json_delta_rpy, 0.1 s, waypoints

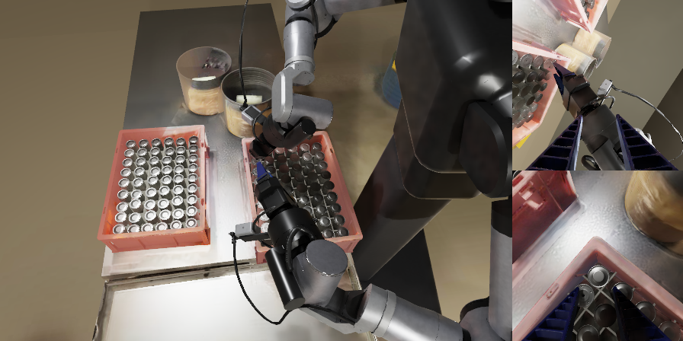R 348 -112 117, 40 -29 -87, -59 -81 0, 44. L 320 63 272, 42 -87 -25, 50 -1 87, 44. Camera 296 468 860, 6 -57 -82, -99 -10 0

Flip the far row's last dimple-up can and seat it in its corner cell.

{"right": {"position": {"x": 6.1, "y": -7.6, "z": -17.3}, "rotation": {"roll": -0.3, "pitch": 0.2, "yaw": -0.1}, "grip": 0.43}, "left": {"position": {"x": 0.7, "y": -0.9, "z": 0.4}, "rotation": {"roll": -0.3, "pitch": 0.1, "yaw": -0.1}, "grip": 0.43}}
